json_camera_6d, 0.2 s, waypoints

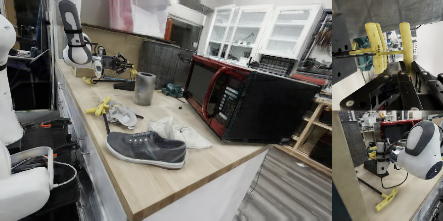R -214 -274 979, 89 0 46, 24 -84 -48, 12. Camera 313, 19 -91 -38
{"arm": {"position": [-0.214, -0.274, 0.979], "rotation": [-0.386, -0.538, 0.749, 0.243, -0.843, -0.480], "gripper": 0.012}}

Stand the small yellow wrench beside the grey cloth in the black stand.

{"arm": {"position": [-0.221, -0.262, 0.980], "rotation": [-0.399, -0.505, 0.765, 0.247, -0.863, -0.440], "gripper": 0.000}}
